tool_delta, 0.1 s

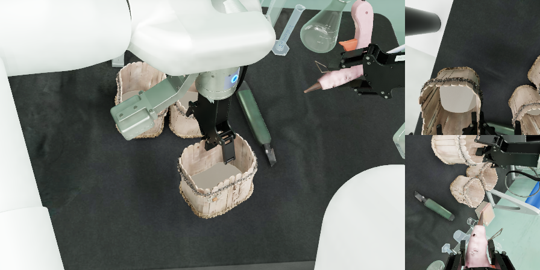R 334 584 470, -61 72 34, -67 -69 26, 35. L 154 704 401, 15 98 -11, -53 17 83, 3. Camera 868, 17 85 50, 98 -20 0

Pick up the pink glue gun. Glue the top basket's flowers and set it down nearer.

R500500498500500500465 L488478529486514536497
